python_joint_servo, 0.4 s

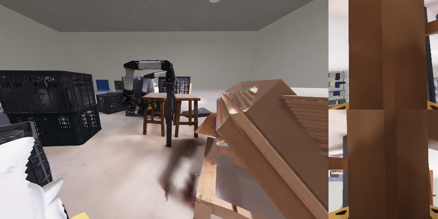R joints 14 190 111 -47 -45 45, 234 -130 228, -58 58 -57, -72 -70 1, 41. L joints -14 177 99 -50 46 -40, 239 125 294, -59 -59 -55, 69 -73 4, 41. Camera -48 1111 545, 11 -96 -26, -99 -11 0
right.servo_j([0.248, 3.317, 1.931, -0.824, -0.788, 0.780])
right.gripper.move(0.041)
left.servo_j([-0.248, 3.093, 1.733, -0.875, 0.801, -0.699])
left.gripper.move(0.041)

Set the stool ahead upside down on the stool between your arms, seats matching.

right.servo_j([0.259, 3.008, 1.664, -0.900, -0.828, 0.803])
right.gripper.move(0.000)
left.servo_j([-0.236, 2.806, 1.583, -1.114, 0.756, -0.704])
left.gripper.move(0.000)
